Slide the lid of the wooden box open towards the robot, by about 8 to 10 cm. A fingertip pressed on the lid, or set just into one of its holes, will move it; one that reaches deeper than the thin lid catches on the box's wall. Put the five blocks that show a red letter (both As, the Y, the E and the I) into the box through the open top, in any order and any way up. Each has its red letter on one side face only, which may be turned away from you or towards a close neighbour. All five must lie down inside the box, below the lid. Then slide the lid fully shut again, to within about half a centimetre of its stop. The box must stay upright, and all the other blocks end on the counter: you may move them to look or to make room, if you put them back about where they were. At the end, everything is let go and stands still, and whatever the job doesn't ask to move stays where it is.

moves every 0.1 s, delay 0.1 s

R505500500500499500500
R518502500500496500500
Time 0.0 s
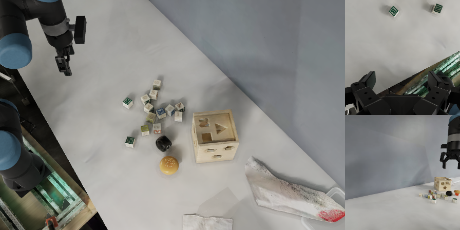C557 R413695424497600501507501400085

R539504500500492499500
R563508498500487499500
R586513495500482499500
R606519489500478499500
R620526481500474498500
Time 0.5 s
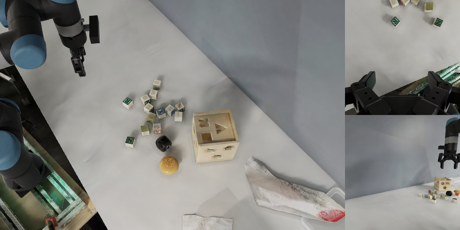C557 R429697424497600501519501402085

R596523483500480499500
R600528476500479499500
R600532470500478499500
R604537463500477499500
R600539460500478499500
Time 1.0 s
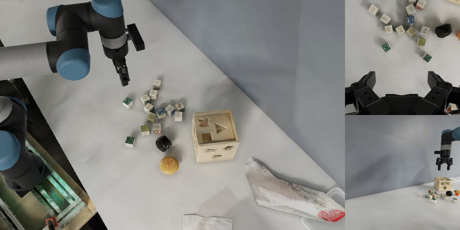C557 R461705417499600500542501409085

R587537461500480499500
R566530468500485499500
R543521477500490499500
R525514486500494500500
R513508492
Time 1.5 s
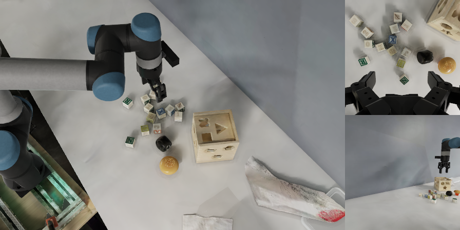C557 R482713408500600500556500417085

R507505496
R503503498
R502502499
R501502499
hold
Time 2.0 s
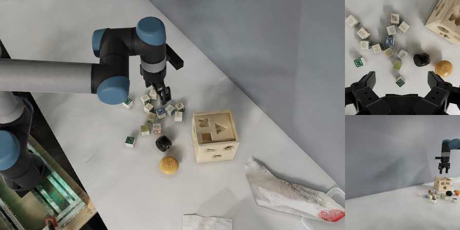C557 R484714407500600500558500418085

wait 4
R506499498499502500500
R526499494496507499500
R553501487493513498500
R584505478490520498500
R609511471487526496500
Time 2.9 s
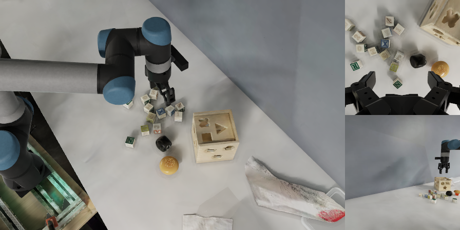C557 R492715405500600497552497415085

R626519465485530495500
R600518471488525496500
R601525469488525495500
R594529470488524495500
R588531471489523495500
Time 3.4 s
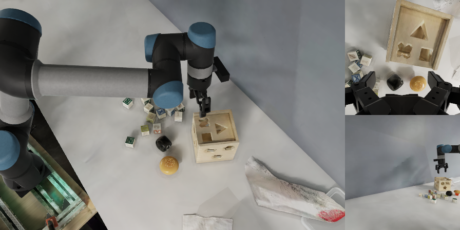C557 R524720395502598483527483405085

R571528475490519495500
R548521483493514497500
R528513489496508498500
R514508495498505499500
R506504497
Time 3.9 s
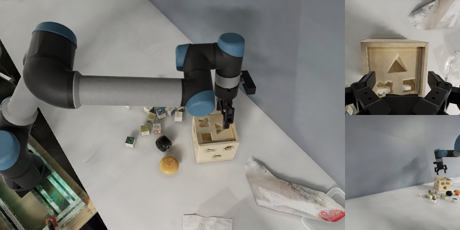C557 R541726389503597474511474404085

R503502499
hold
hold
hold
hold
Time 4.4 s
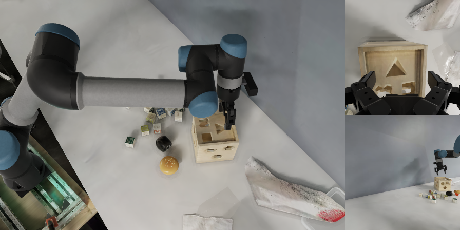C557 R542727389502597474509474404085

hold
R503505501500499500460
R507509501500499500460
R511514502500499500460
R513516502
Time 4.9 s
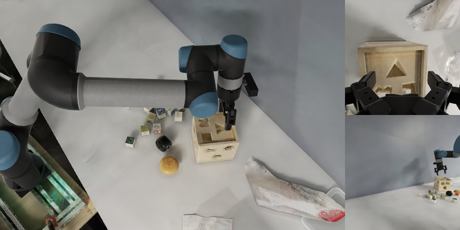C557 R543728389502597474509474404070

R513515502500500500466
R510517502500500500480
R506518502500500500491
R504516502500500500491
R502514502
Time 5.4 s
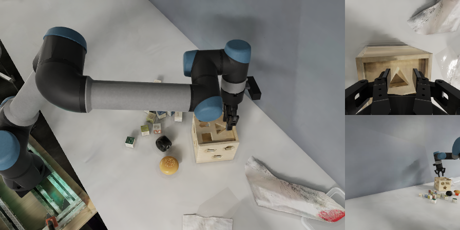C557 R546733389502597474509474404036

R500513502
R500512501
R499509501
R498507501
R494505501
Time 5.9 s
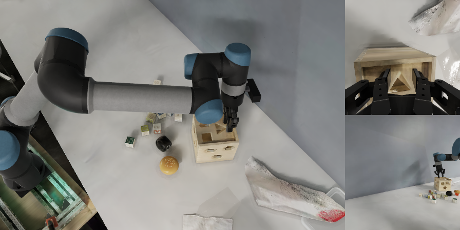C557 R547736389502597474509474404036

R490504501
R486503500
R484501500
R482499499
R482499499
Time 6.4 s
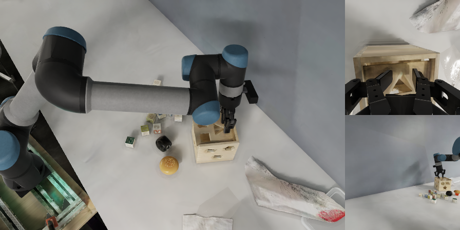C557 R544737389502597474509474404036

R481498499
R481498499
R481498499
R481498499
R481498499
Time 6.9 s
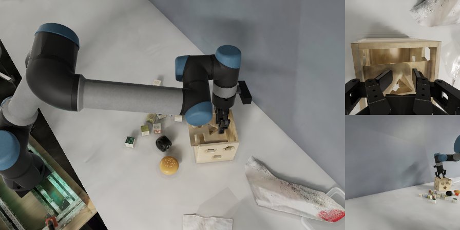C557 R539737389502597474509474404036

R481498499
R481498499
R480498499
R480498498
R480498498
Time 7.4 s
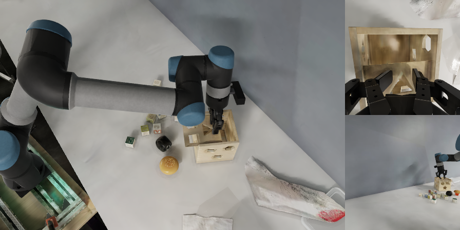C557 R533737388502597474509474404036

R481497498
R481497498
R481498498
R481498498
R481498498
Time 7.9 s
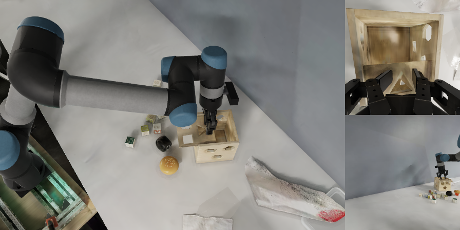C557 R528737388502597474509474404036

R481498498
R481498498
R480498498
R484498499
R488498499
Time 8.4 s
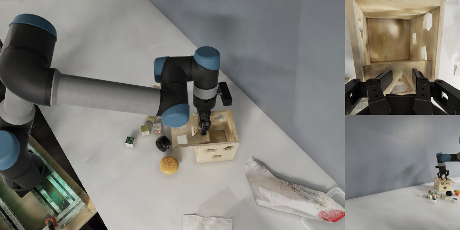C557 R523737387502597474509474404036

R492494500
R495489500
R497484500
R498480500
R499476500
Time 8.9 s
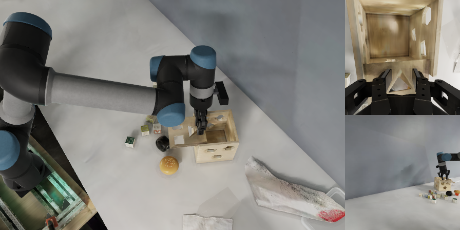C557 R521735387502597474509474404036

R500474500
R501472500
R501471501
R501471501
R501471501
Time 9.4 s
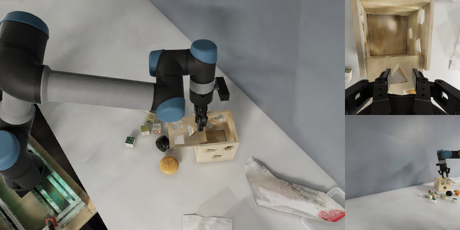C557 R521728387501597474509474404036

R502475501
R502475501
R502474501
R501473501
R501477501
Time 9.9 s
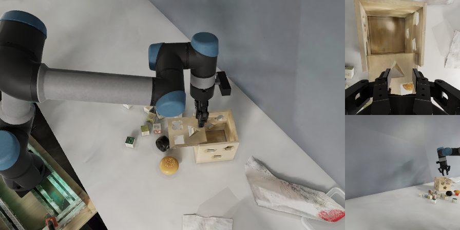C557 R521722387501597474509474404036

R501483501
R501488501
R501492501
R501494501
R501495501
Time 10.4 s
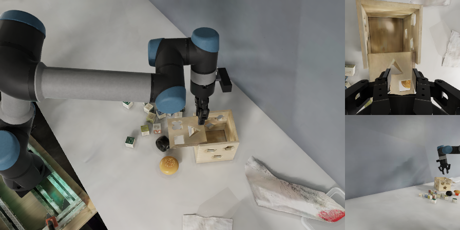C557 R521719387501597474509474404036

R501495501
R501496501
R501498500
hold
hold
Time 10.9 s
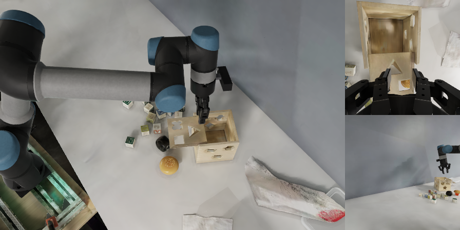C557 R521717387502597474509474404036

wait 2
R498503503500501499500
R493508510502504499500
R485517521503509497500
R475527534506514496500
R464537547508520495500
R453545557510525495500
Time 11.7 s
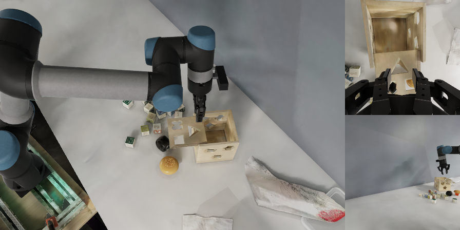C557 R518721392503597477501477403036

R442552564511529495500
R433556568512532496500
R425558568512533497500
R420558566512534498500
R418555561512533499500
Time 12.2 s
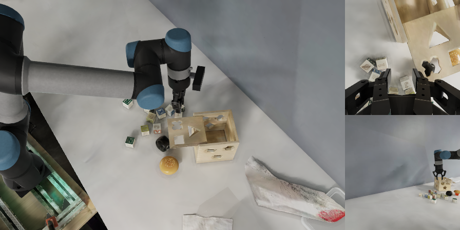C557 R500736412503599488470489405036

R419551555511531500500
R425545546510528501500
R435537537508523502500
R451528526506517502500
R467519517504511501500
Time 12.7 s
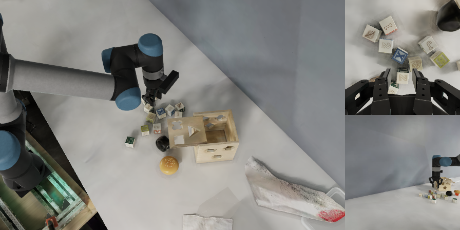C557 R478750427501600498443499418036

R480512509502507501500
R488507505501504501500
R493504502
R495503501
R497503500
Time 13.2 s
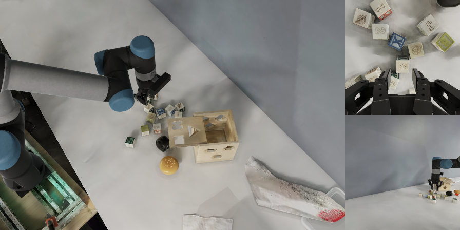C557 R474752429500600500439500421036

R497503500
R498502500
hold
hold
hold
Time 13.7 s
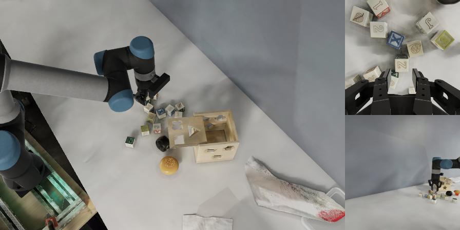C557 R473753429500600500438500421036

hold
R501506499
R502512499
R502514499500499500500
R502518499
R501521499
R501523499
R501525499
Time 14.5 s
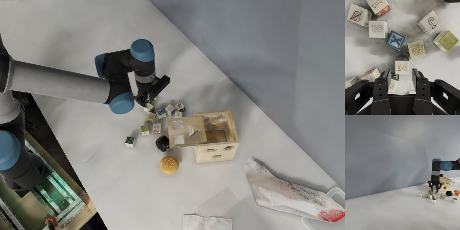C557 R473757429500600500439500421036

R501522499
R501521499
R500519499
R500515499
R500511499
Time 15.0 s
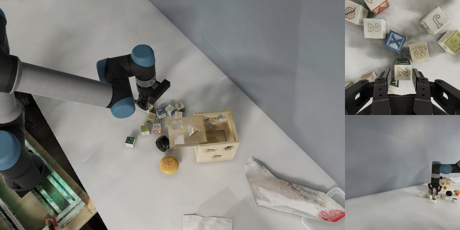C557 R473763429500600500439500421036

R500507499
R500505499
R500502499500500500476
R501500499500500500476
R501499499500500500476
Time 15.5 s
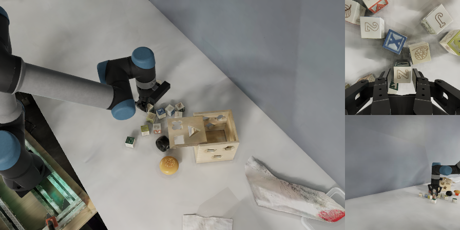C557 R473765429500600500439500421036

hold
R500499499500500500484
R500499499500500500484
R500493499500500500484
R500487500
R500481500
R501476500
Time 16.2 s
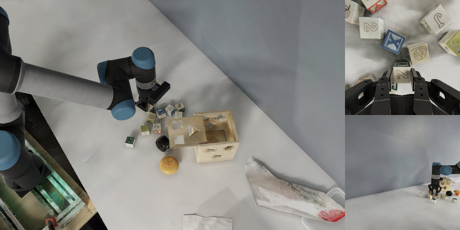C557 R473764429499600500439499421028

R502473501
R502471501
R502471501
R502470501
R502474501
